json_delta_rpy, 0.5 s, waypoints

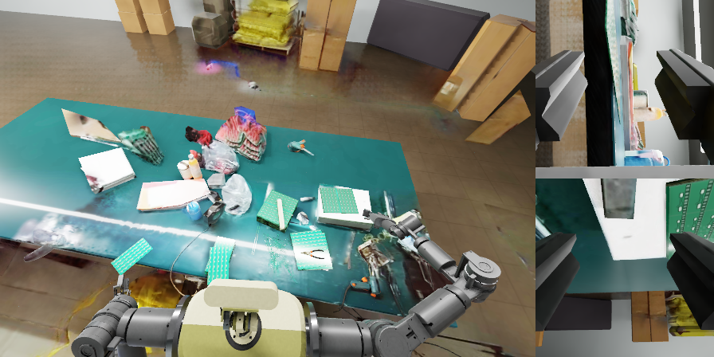R 611 -632 166, 71 -14 -69, 20 98 1, 54. L 232 677 11, 95 32 0, 1 -3 100, 43. Camera -65 -49 1236, 64 1 -77, 5 -100 2

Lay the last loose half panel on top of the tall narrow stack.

{"right": {"position": {"x": -1.6, "y": 1.5, "z": -4.1}, "rotation": {"roll": -0.3, "pitch": 0.8, "yaw": 0.0}, "grip": 0.72}, "left": {"position": {"x": -6.7, "y": 7.5, "z": -4.7}, "rotation": {"roll": -1.6, "pitch": -1.1, "yaw": 3.3}, "grip": 0.60}}
